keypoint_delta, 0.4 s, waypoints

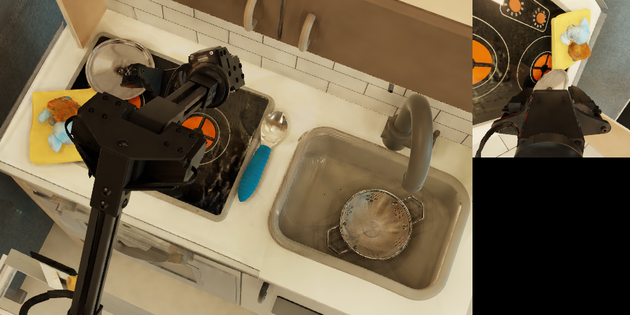R -121 861 397, -69 69 23, -71 -70 -3, 46. Camera 989, 0 95 32, 100 0 0

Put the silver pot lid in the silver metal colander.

R510514497487492510505473555
